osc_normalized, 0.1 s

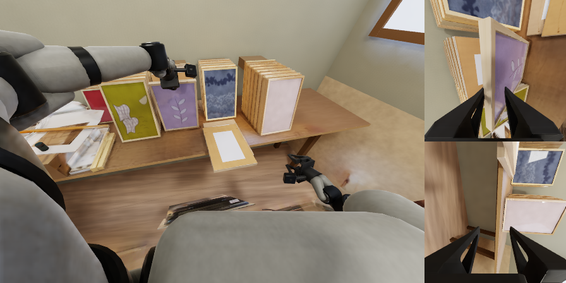R 452 -310 29, 89 31 -33, 32 10 94, 58. L 671 235 298, 67 7 -74, -72 -16 -67, 38. Base. Camera 66 59 553, 70 0 -71, 0 -100 0

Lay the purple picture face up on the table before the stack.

[0.000, 0.000, 0.000, 0.000, 0.000, 0.000, -0.33, -0.015, -0.002, 0.000, -0.003, 0.015, -0.001, 0.10, 0.000, 0.000, 0.000]
